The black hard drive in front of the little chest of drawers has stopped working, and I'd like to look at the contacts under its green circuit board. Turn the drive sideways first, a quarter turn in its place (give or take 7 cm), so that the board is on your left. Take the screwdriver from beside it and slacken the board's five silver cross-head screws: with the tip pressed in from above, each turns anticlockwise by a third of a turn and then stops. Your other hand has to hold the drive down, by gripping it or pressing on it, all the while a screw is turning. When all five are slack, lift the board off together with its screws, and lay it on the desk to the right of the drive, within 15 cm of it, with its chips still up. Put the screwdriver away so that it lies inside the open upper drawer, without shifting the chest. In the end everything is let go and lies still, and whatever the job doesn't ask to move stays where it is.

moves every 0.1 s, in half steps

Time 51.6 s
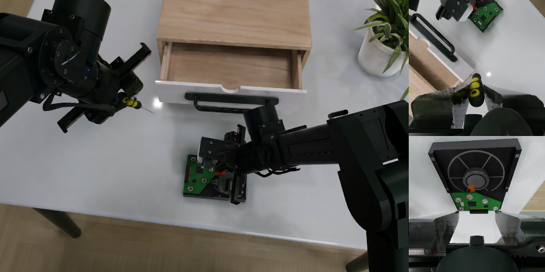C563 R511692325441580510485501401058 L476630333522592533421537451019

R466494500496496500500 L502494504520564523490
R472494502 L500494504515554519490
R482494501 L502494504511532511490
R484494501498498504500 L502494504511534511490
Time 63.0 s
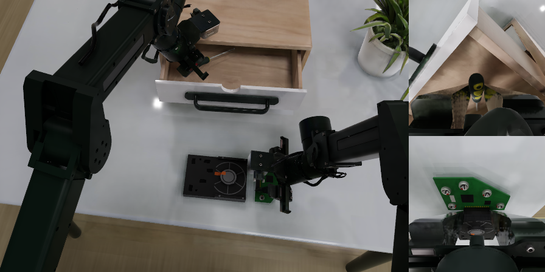C563 R538702322443582505489499401042 L501667378534591524440502580019

L500506496
L500504498
L500502498
hold
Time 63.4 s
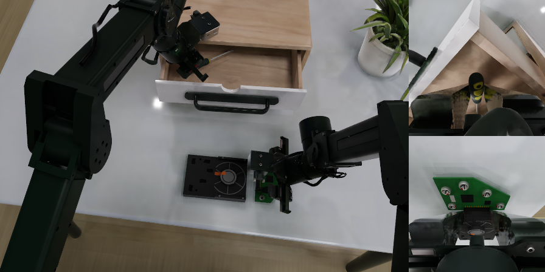C563 R538702322443582505489499401042 L501668377534591523440502580019

hold
R500500498500500498517 L502496502500500500514
R500500500500500498517 L502496502502500500508
R500500500500500498513 L500496502
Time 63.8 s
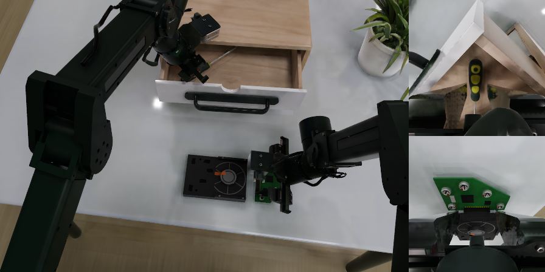C563 R538702322443582505489499401057 L501668376533592522440503580029

L498494506
L501488510
L500492506
hold
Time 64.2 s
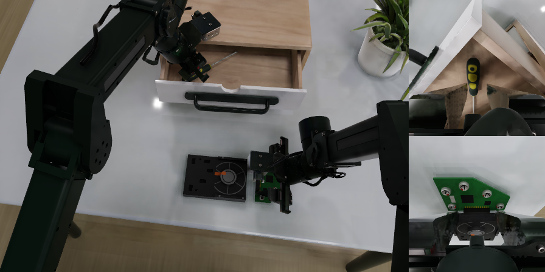C563 R538702322443582505490499401058 L501667377534591523440502580028

R500486498 L496474496
R500472498 L494448494
R508452495 L483422481
R515444491 L474412470
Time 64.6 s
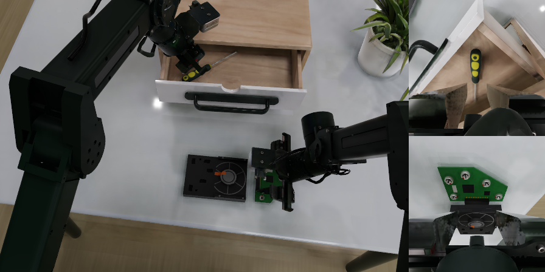C563 R539696322444582506490500401058 L500657375534591524440501580028

R537438481 L461416453
R554434472 L454428437
R556444470 L458450439
R544458473 L467468452
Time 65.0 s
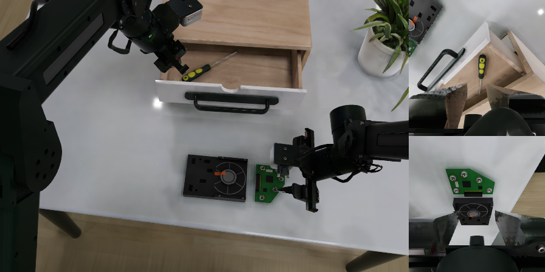C563 R549685318444583506488500401058 L491643364533591523440502580028

R532470474 L475482464
R525474480 L480488471
R513484489 L489490485
R509486489 L491494487
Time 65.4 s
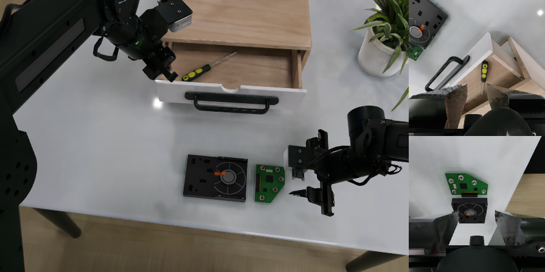C563 R553681315444583505489499401058 L488641359533591523440501580028

R511486489 L491498483
R513486491 L489496483
R511488491 L491494489
R509488491 L493496488
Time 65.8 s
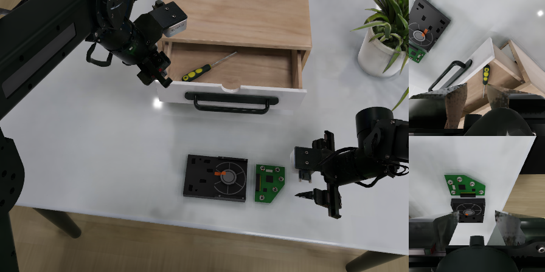C563 R556679314444583505489499401058 L485641356533591523440501580028

R509488491 L493496486
R509488491 L493496486
R508490493 L493496490
R504492496 L498498496
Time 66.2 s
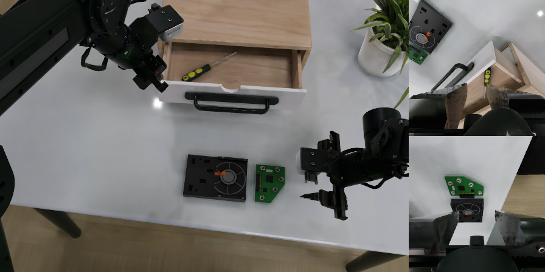C563 R558678313444583505489499401058 L484640354533591524440501580028

R500494496
R498494498
R498496498
R498496498
R498496498
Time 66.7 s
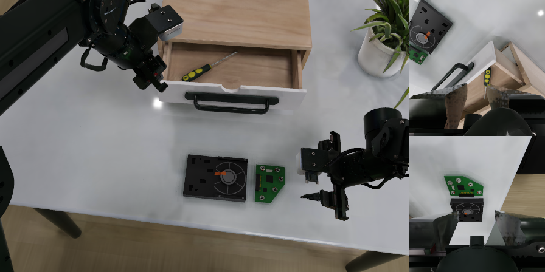C563 R558678313444583505489499401058 L484640353534591524440502580028

hold
hold
hold
hold
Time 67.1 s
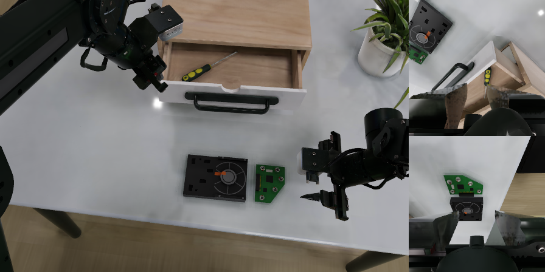C563 R558678312443582505489499401058 L484640353534591524440502580028

hold
hold
hold
hold
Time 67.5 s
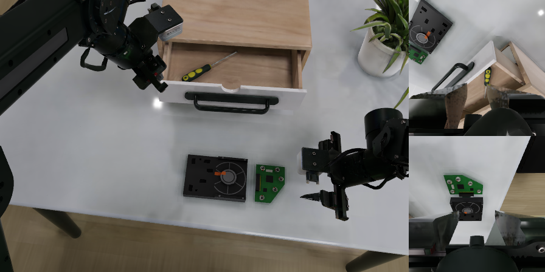C563 R558678312443582505489499401058 L484640353534591524440502580028

hold
hold
hold
hold
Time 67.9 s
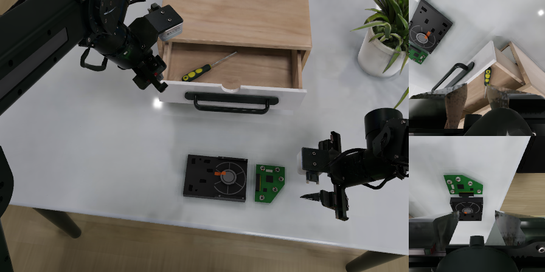C563 R558678312443582505489499401058 L484640353534591524440502580028

hold
hold
hold
hold
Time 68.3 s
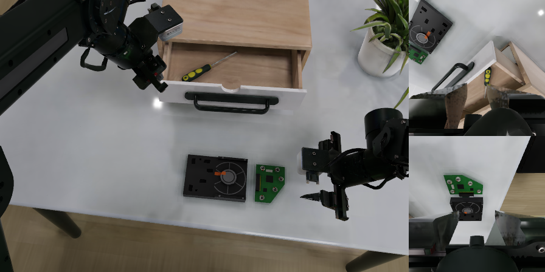C563 R558678312443582505489499401058 L484640353534591524440502580028

done
